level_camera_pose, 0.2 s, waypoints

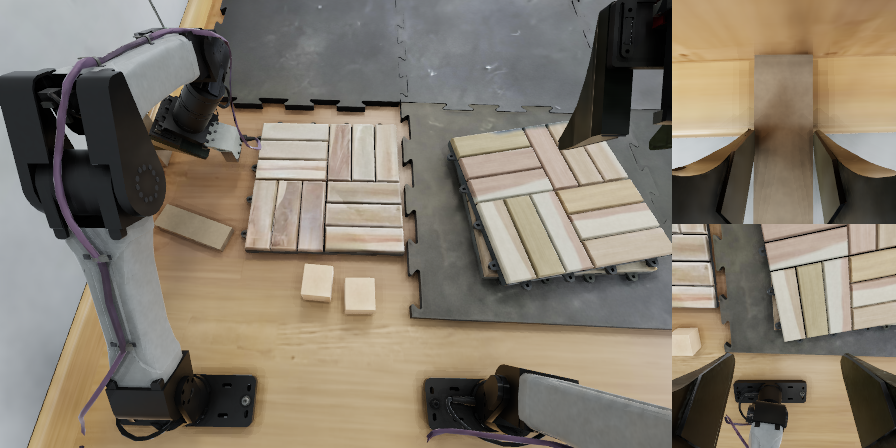R 277 251 205, 0 89 46, 100 0 -1, 87. L -353 491 405, -62 79 1, -5 -3 -100, 47. Camera 560, -1 92 40, 100 1 0
R569563301500589546600500499087 L412623351438579501495497400047

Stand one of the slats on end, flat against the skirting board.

L411622352438579502495499400086
